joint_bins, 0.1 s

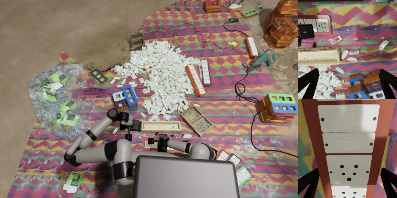R joints -20 27 -76 -99 -23 65 -40, 281 -39 24, 1 0 -100, 100 -2 1, 89. L joints -3 73 -6 -142 -24 -51 -92, 305 180 277, 1 -1 -100, 1 100 -1, 89. Camera -125 40 1434, 50 3 -86, 6 -100 0

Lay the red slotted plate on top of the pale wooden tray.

128 128 128 128 128 128 128 197 128 128 128 128 128 128 128 253
